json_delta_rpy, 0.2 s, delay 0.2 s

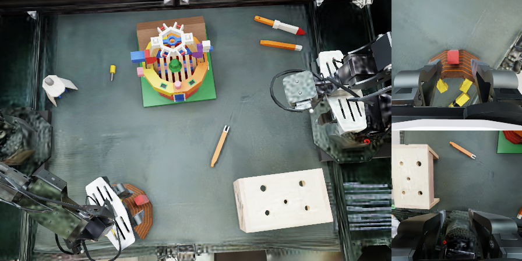R -20 -284 282, -9 14 -99, 99 10 -8, 36. L -184 114 136, 13 -23 -96, -88 -48 0, 41. Camera -191 -26 901, 23 -2 -97, -5 -100 0

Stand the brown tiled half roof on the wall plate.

{"right": {"position": {"x": 5.2, "y": -8.2, "z": 0.6}, "rotation": {"roll": -1.8, "pitch": -1.2, "yaw": -1.5}, "grip": 0.57}, "left": {"position": {"x": 0.1, "y": 0.1, "z": 0.4}, "grip": 0.67}}
